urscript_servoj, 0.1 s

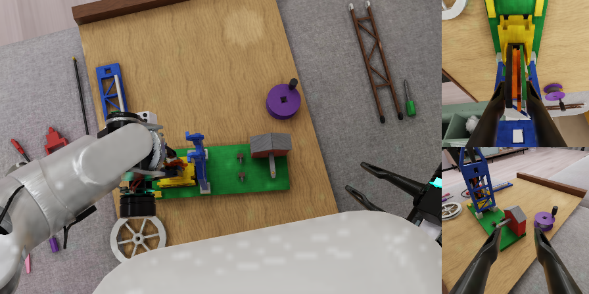R joints -42 -81 99 -21 57 -10 -41, 207 -183 152, 71 66 -25, 68 -73 0, 33. L joints -93 31 -111 7 111 33 -36, 282 61 124, -5 -34 -94, 99 -13 0, 18. Camera 163 17 781, 19 -4 -98, -20 -98 0
servoj([-0.7274, -1.4199, 1.7227, -0.3662, 0.9874, -0.1681, -0.7166]) # right
rq_move(34) # right
servoj([-1.6147, 0.5378, -1.9395, 0.1290, 1.9408, 0.5787, -0.6269]) # left
rq_move(131) # left

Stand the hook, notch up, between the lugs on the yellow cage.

rq_move(36) # right
servoj([-1.6149, 0.5349, -1.9399, 0.1367, 1.9415, 0.5838, -0.6247]) # left
rq_move(37) # left
